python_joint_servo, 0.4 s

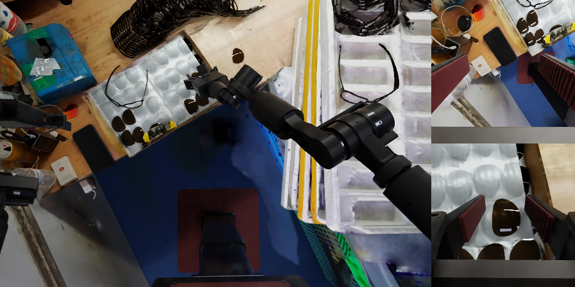R joints -17 104 109 18 -28 13 28, 600 78 44, 48 28 -83, 41 -91 -6, 55. L joints 50 73 -97 -114 -49 143 -49, 372 453 308, 0 -3 -100, -3 -100 3, 86. Camera 225 29 1141, 11 -1 -99, -2 -100 1
right.servo_j([-0.301, 1.817, 1.906, 0.308, -0.482, 0.229, 0.485])
right.gripper.move(0.055)
left.servo_j([0.878, 1.267, -1.685, -1.989, -0.853, 2.487, -0.857])
left.gripper.move(0.086)

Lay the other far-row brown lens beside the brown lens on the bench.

right.servo_j([-0.319, 1.825, 1.853, 0.295, -0.387, 0.221, 0.435])
right.gripper.move(0.056)
